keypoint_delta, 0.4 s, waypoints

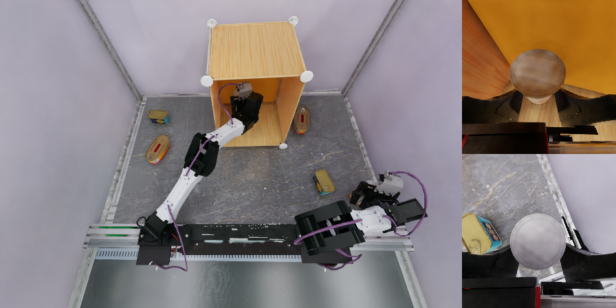R 498 800 250, 28 56 78, 94 -1 -34, 72. L 15 780 727, -29 25 93, 96 1 29, 64. Camera 857, -3 87 49, 100 3 0

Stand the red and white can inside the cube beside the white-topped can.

R501497501545498483454499516 L500502499514501505483499495
